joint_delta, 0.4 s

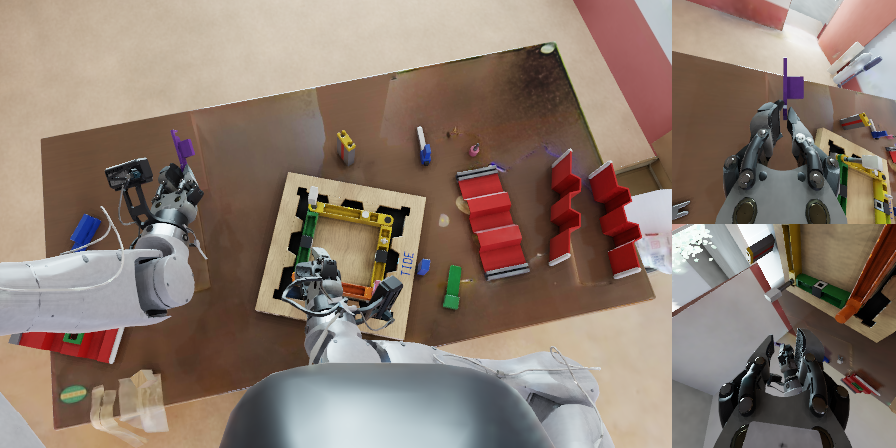R joints -47 -74 10 -117 75 -4 -87, 368 59 184, 79 20 -57, -61 28 -74, 29. L joints -21 -47 66 -107 -66 11 57, 523 306 165, 92 4 -40, 19 -92 34, 5. Camera 190 16 1005, 28 1 -96, 4 -100 0

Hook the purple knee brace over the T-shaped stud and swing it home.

R525520477488454582509501 L524484490472571459575495
